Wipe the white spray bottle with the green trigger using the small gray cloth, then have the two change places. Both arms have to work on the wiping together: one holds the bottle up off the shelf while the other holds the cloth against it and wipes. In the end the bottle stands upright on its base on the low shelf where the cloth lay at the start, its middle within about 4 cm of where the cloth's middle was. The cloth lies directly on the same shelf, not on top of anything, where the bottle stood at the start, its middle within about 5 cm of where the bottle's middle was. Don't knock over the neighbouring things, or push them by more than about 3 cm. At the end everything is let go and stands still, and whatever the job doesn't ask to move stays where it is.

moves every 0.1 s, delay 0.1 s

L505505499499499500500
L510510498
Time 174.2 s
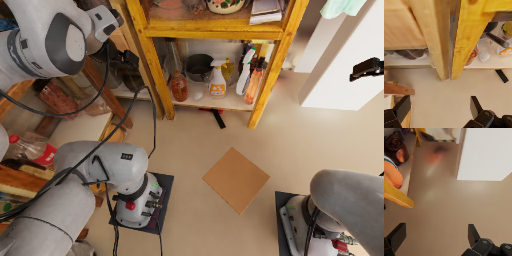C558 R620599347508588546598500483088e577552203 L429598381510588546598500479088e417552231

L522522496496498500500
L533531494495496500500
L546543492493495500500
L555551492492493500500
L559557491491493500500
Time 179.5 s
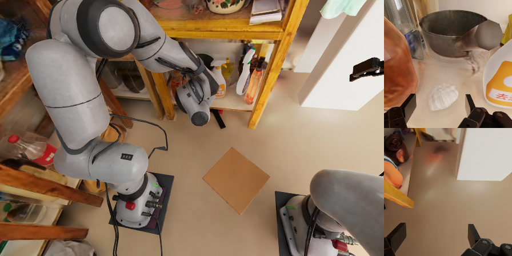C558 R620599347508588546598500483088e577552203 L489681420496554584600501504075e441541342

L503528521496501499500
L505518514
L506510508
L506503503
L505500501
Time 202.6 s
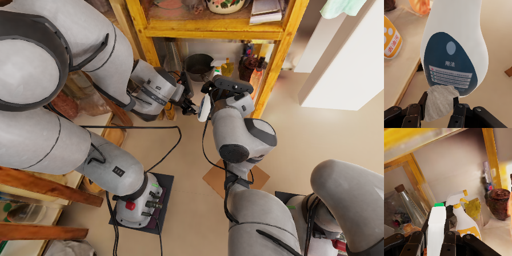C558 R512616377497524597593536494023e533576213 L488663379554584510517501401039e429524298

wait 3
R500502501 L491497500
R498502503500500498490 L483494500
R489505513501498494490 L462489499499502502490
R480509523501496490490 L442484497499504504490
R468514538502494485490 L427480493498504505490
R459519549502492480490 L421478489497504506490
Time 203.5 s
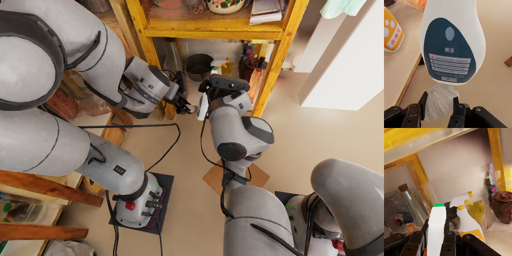C558 R509616380495523597595533497023e530577217 L479663380551586508512502401039e426524296

R455521556503491479490 L434480486497503505490
R454521559503491479490 L449484486498502505490
R461520561503493483490 L469489487498500503490
R467518561502494486490 L483494489
R475517560501496491490 L490496491
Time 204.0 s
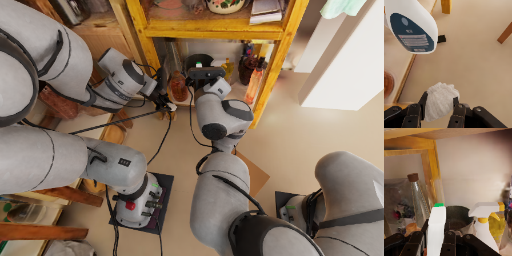C558 R495621400490521597599512508023e516583237 L460658379547588504507501400039e421524286

R481515559500498494490 L492497492
R485514553500499496490 L492497493
R486513547 L492497494
R486513536 L493497495
R486513528 L495497497
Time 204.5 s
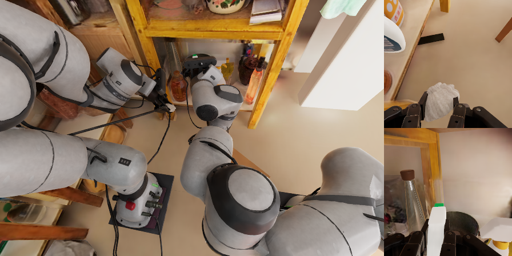C558 R492627420490521597599506509023e510589257 L458658378546589503508500400039e421524284

R487512517 L498498498
R489511509
R490508503
R492505500
R493503499
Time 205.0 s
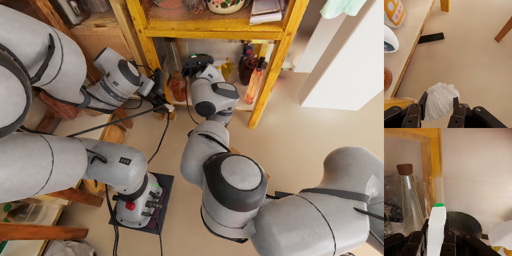C558 R490631426489521597599504510023e509593264 L457657377546589504509500400039e420524281

R494503499
R494503499
R494503499
R494503499
R496503499
R498503499
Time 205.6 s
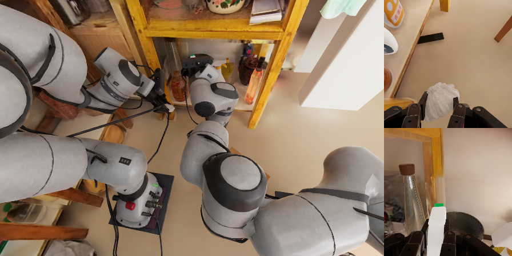C558 R489631426488520597599504511023e509594264 L457657377546589503508500400039e421524281

R500503499
R501503500
R501503500
R501503500 L500501501500500500463
R500503499 L500501501500500500467
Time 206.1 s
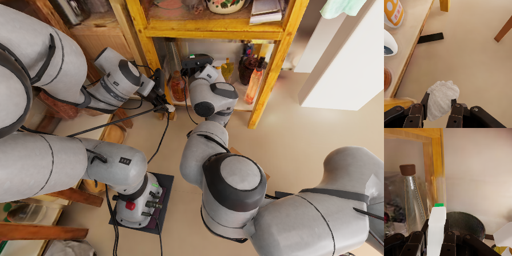C558 R488631426488520597599505511023e509594264 L457657377546589503508499400033e421524282

R500503499 L500501502501500500467
R500503499 L500500502501500500467
R500503499 L500500502
R500503499 L500500502
R500503499 L500500502
R500503499
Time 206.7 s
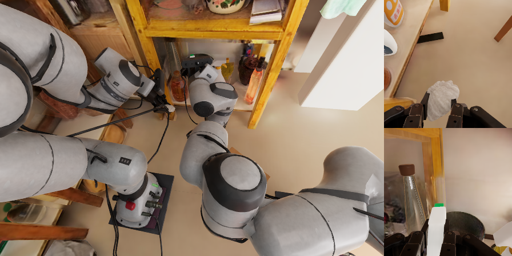C558 R488631427489521597599505510023e509594264 L457657377545589503508499400033e421524282

R500503499
R500503499
R500503499
R500503499
R500503499499500500529
R500503499499500500529
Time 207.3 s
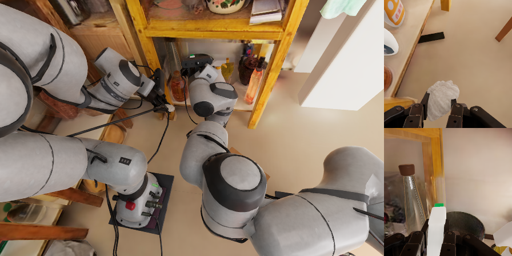C558 R488631427489521597599505510023e509594264 L457657377545589504509500400033e421524282

R500503499499500500529
R501499499500499500521
R502493501501500500512
R503492501
R503492501
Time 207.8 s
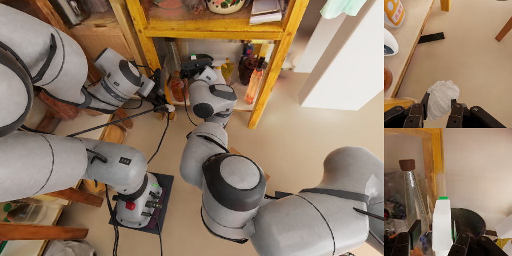C558 R488634426489522597599505510052e509594264 L457657377546589504508500400033e421524282

R503493501
R502495501
R502497500 L500500500500500500514
hold
hold
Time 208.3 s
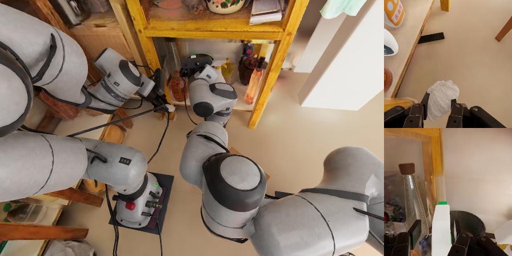C558 R488632426489521597599506510052e509594264 L457657377546589504508500400036e421524282

L500500500500500500493
L500500500500500500485
L500500500500500500487
hold
R500500500
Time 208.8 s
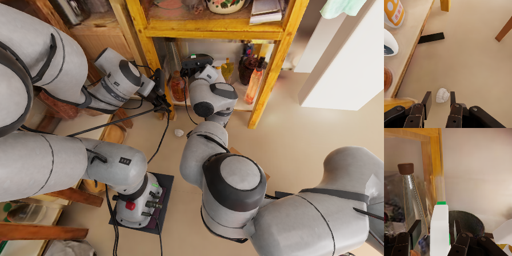C558 R489632427489521597599505510052e509594264 L457657377546589504508500400032e421524282

hold
hold
hold
hold
R501500491
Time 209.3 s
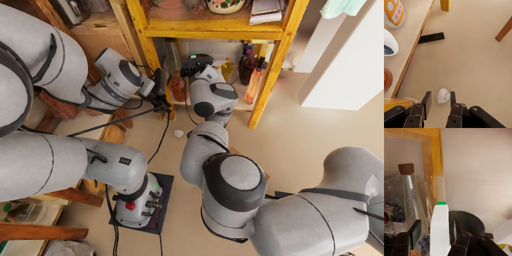C558 R489632426489521597599505510052e509594264 L457657377546589504508500400032e421524282

R502499482
R505498460
R508496440
R519493429497504501500 L500500500500500500540
R531491425495506501500 L500500500500500500540
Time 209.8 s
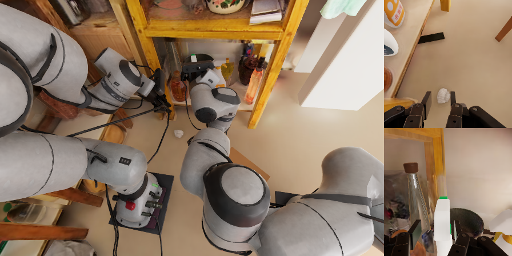C558 R489631417488521597599506512052e510592256 L457657377546589504508500400034e421524282

R553488435490512502500 L500505500500501501536
R570487446486516503500 L500510500500501503527
R581488455482518504500 L501527501500503507518
R584491458479518505500 L502543502500505511509
R584495459476518505500 L503560502499508515500
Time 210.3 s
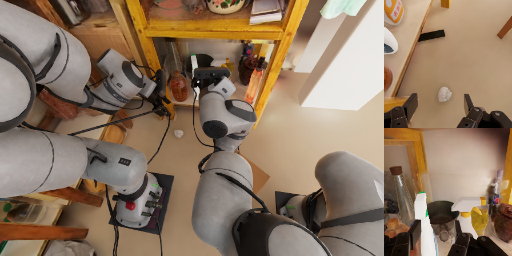C558 R507624397501528596600509497052e520578234 L457660378542590505507502400072e422524286

R581499458475517505500 L504572502499509518500
R578501456475516506500 L504578504498510520500
R576502456476516506500 L505581506498510520500
R575501456477516506500 L506580508498510519500
R574497457478516505500 L506578509498509519500
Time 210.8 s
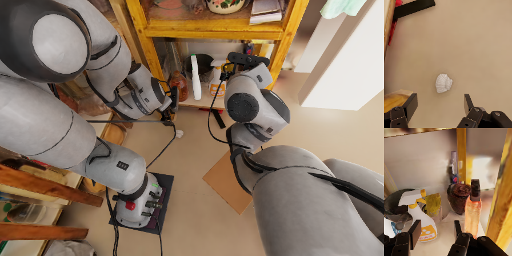C558 R538618384519552584595512471052e542553224 L457684377521598502496503400072e433526311

R573492459480516505500 L506565508498507515500
R573487459482516504500 L505551508498505512500
R574483460483517504500 L502532508499502507500
R575479459484518503500 L500516507500500504500
R574475459486518503500 L499505506
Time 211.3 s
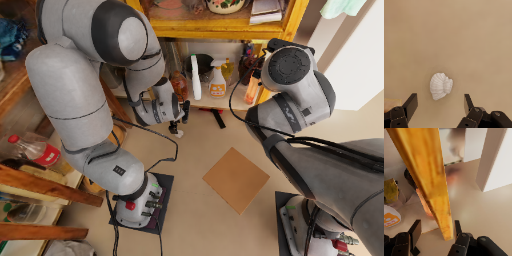C558 R567617371529574561586507450052e560546216 L459704378504600500487500401072e447537333

R572474460487517502500 L499500504
R557475467490514501500 L500498503
R546476474492512500500 L500498501
R529480483496508499500
R517483489498506498500
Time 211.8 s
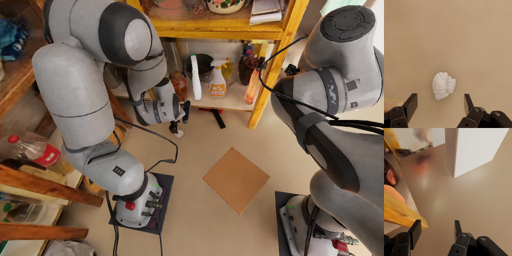C558 R588614360533584542577502436052e562548212 L459705380503600500487501401072e448538334

R510485492499504497500
R508486492500503497500
R507486493500503497500
R507486493500503498500
R506487494501503498500
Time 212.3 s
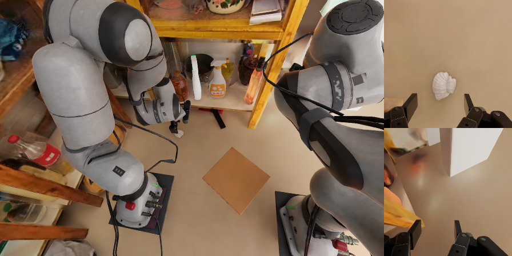C558 R590612358535585540576500435052e561549212 L459705380503600500488501401072e448538334

R505491496501503499500
R503495498
hold
hold
R499502501
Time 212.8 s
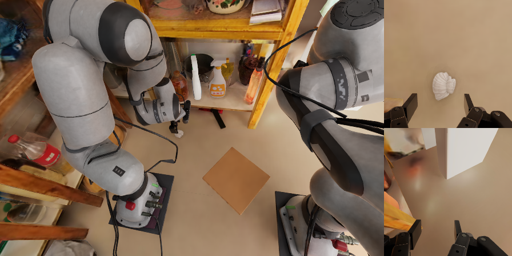C558 R592609357537584540574499433052e560551210 L459705380503600500488500401072e448538334

R499502501
R499502501
R499502501
R499502501
R499502501
R499502501
R499502501
R499502501
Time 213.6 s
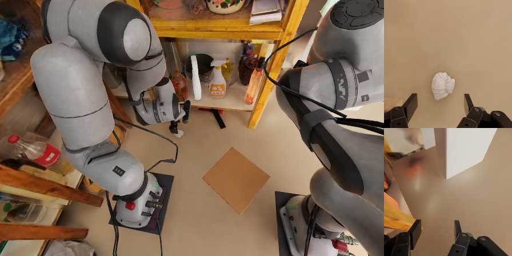C558 R592609357537584540574500432052e560551210 L459704379503600500488500401072e448538334

hold
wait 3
R499499501
R499499501 L500509501
L500517501
L501531501
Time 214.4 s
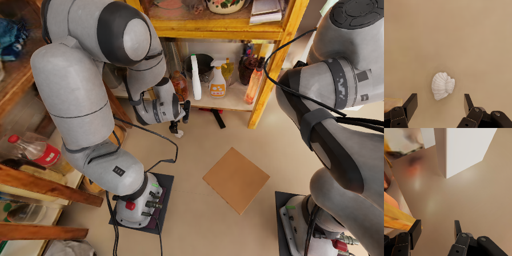C558 R592610357537584539574499432052e560550211 L459705379503600500488500401072e448539335

L500545502
L501550504
L502551505
L504544506
L505537506
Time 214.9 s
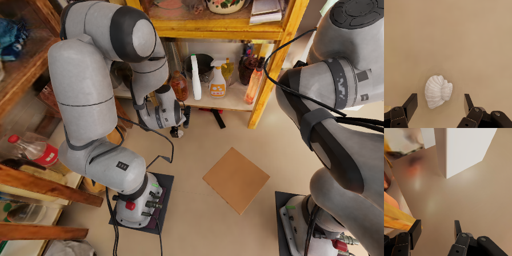C558 R592610357537584540574500432052e560550211 L458715378502600499488500401072e448546345

L505527506
L505519506
L504513506
L504510505
L503509504
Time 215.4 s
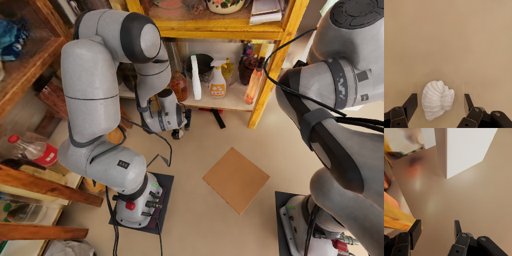C558 R592609357537584540574500433052e560550211 L459721379502600499488499401072e448552351

L503509503
L502509503
L501507502
L501504501
hold
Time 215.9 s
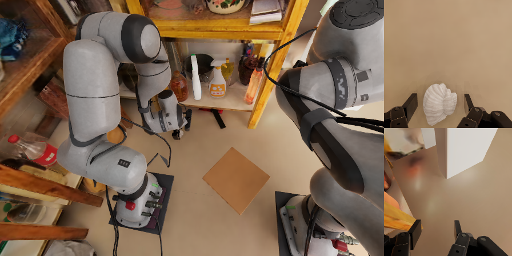C558 R592609357537584540574500433052e560550211 L459723380503600500488500401072e447554353

hold
L500498500
L500498500
L499498500
L499498500
L499498500
L499498500
L499498500
L499498500
L499498500
L499498500
L499498500
L499498499
L499498499
L499499498
L499499498
L499499498
L500499498
L500500498
hold
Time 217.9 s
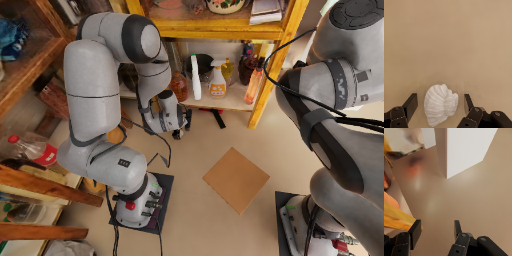C558 R592610357537584540574500433052e560550211 L459723380503600500488501401072e447554353

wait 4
L501502500
L500502500500500500460
L500502501500500500460
L500502501500500500460
L500502501500500500460
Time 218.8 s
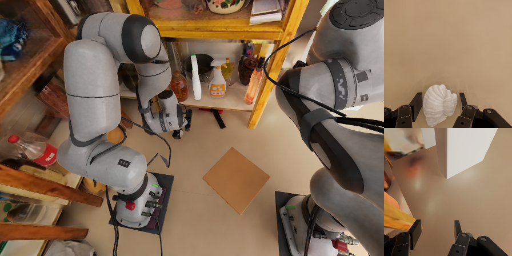C558 R592610357537584540574500433052e560550211 L460723380503600500487500401054e447554353

L500502501500500500460
L500502501500500500461
L500502501500500500463
L500502501500500500463
L500502501500500500463
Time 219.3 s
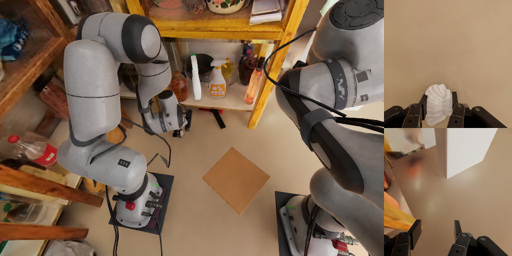C558 R592610357537584540574500433052e560550211 L459723380503600500487500401037e447554353

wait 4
L500495500
L500488500
L500482500
L501475500
L502477498
L501481496
L500486494
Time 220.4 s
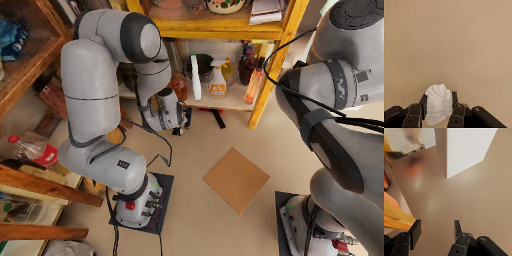C558 R592610357537584540574500433052e560550211 L460720381503600501486501401037e448551350

L499490493
L499492493
L500493494
L501493495
L501494497
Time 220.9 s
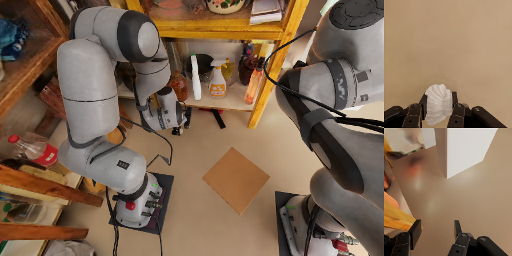C558 R592610357537584540574500433052e560550211 L459718380503600500487500401037e448549348

L501496499
hold
hold
L499502500
L500502500
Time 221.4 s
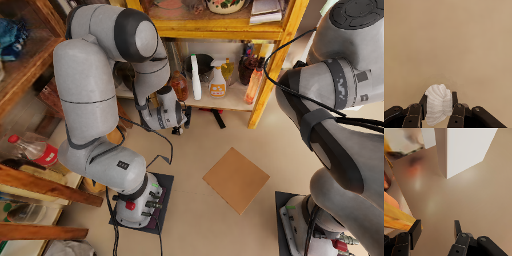C558 R592610357537584540574500433052e560550211 L459716379503600500488500401037e448548347

L500502500
L500502501
L500502501
L500502501
L500502501
L500502501
L500502501
L500502501
L500502501
L500502501
L500502501
L500502501
L500501502
L500501502
L500500502
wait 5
L507494501500500498490
L514489501501499497490
L531474502502497494490
